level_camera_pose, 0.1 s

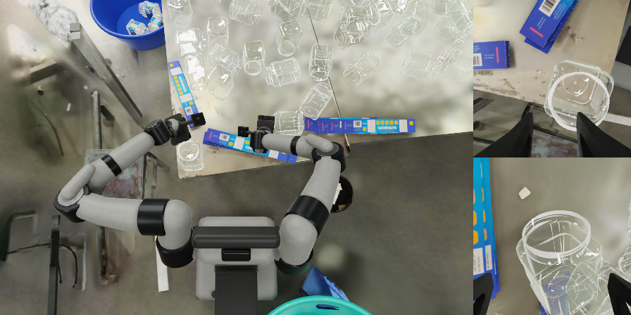R 128 1193 510, 21 83 52, 4 -54 84, 88. L -193 1058 437, 24 95 20, 32 12 -94, 33. Camera 1320, 0 95 31, 100 0 0
R532798378521583552504446584088 L452765359524595520532512406033

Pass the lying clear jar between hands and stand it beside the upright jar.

R532799378522579557497443582090 L453765358521596520526514404034
